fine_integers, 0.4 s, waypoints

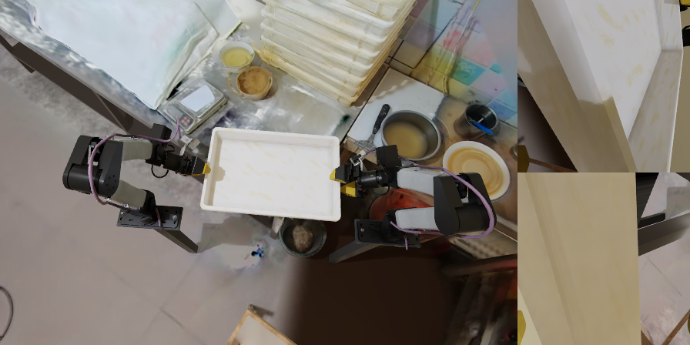R 155 -234 37, 3 83 -55, -10 -55 -83, 94. L 158 231 61, -6 -90 -43, -27 -40 88, 94. Camera -223 24 1003, 38 2 -92, 7 -100 1
15508,-23356,3663,-21537,1279,315,9439,15793,23062,6082,19904,-3190,1123,9369

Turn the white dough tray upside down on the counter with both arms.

16528,-22691,4292,-18280,271,-592,9440,16644,22387,4343,18160,-1345,1670,9439
